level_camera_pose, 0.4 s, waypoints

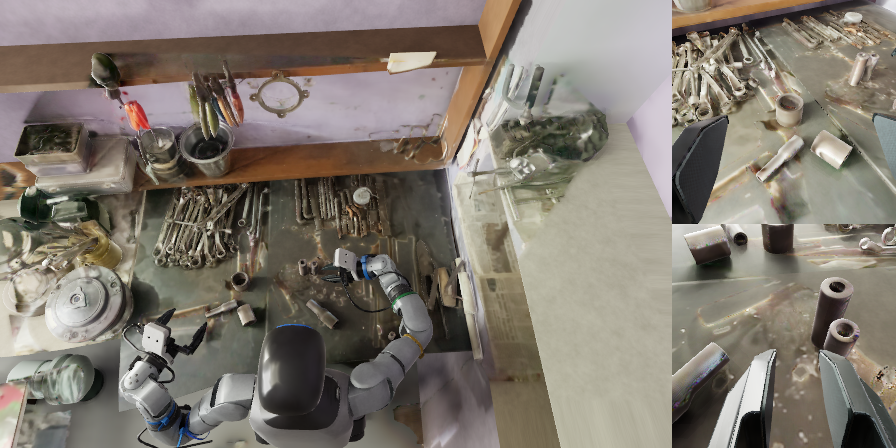R -5 1044 434, -89 45 6, 7 1 100, 24. L -321 924 267, 37 27 89, 92 -3 -38, 82. Camera 1119, 2 87 49, 100 -2 0
R499761359411545506507501600024 L420731317537527589592497462082

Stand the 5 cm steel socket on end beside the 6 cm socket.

R497754348426565480475502597032 L420731317537527589592498462082
